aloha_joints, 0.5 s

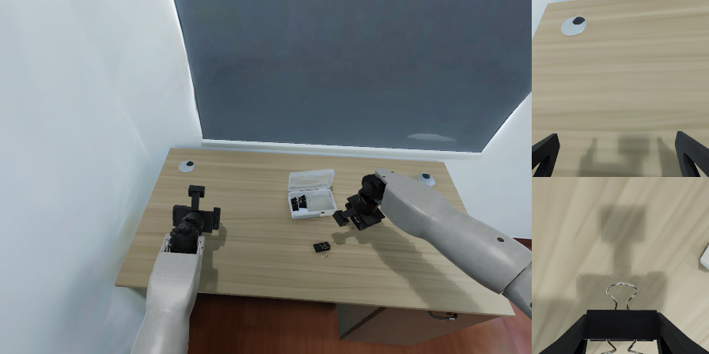R joints -36 -39 56 78 37 -7 76, 592 -241 79, 2 -1 -100, 92 40 1, 49. L joints -5 8 -1 -97 0 40 0, 607 272 125, 80 6 -60, -2 -99 -13, 89. Torso joints -205. Base. Camera 158 62 841, 63 0 -77, 0 -100 0
[-0.083, 0.134, -0.015, -1.701, 0.003, 0.692, -0.008, 0.99, -0.626, -0.686, 0.973, 1.369, 0.654, -0.127, 1.331, 0.55, -0.205, 0.000, 0.000, 0.000]

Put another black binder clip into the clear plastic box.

[-0.083, 0.134, -0.015, -1.701, 0.003, 0.692, -0.008, 0.99, -0.654, -0.596, 0.962, 1.374, 0.723, -0.318, 1.312, 0.43, -0.205, 0.000, 0.000, 0.000]
